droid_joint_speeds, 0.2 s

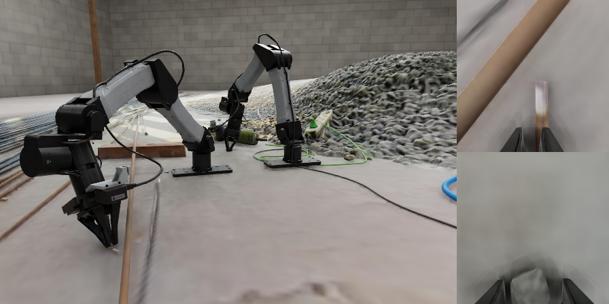R joints 22 105 62 -38 -10 -47, 308 -10 14, 7 21 -98, 94 -34 0, 33. L joints 141 142 118 -57 -30 -75, -451 419 16, -42 -31 -85, -62 79 2, 12. Camera -1052 344 304, 95 -24 -21, -25 -97 -1

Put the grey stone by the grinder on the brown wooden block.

[0.00, 0.01, -0.01, 0.01, 0.00, 0.00, 0.71, 0.01, -0.03, -0.05, 0.03, 0.00, 0.01, 0.89]
